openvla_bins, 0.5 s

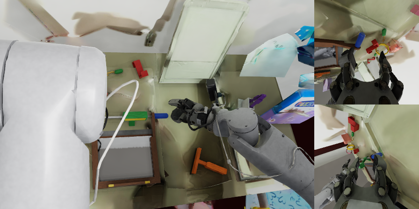R 52 8 884, -74 -25 62, 31 69 65, 40. L -220 15 819, -14 -8 99, -46 -87 -14, 67. Camera 866, 24 -36 -90

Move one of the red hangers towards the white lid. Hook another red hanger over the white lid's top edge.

115 108 132 175 167 87 86 134 107 138 128 147 61 173
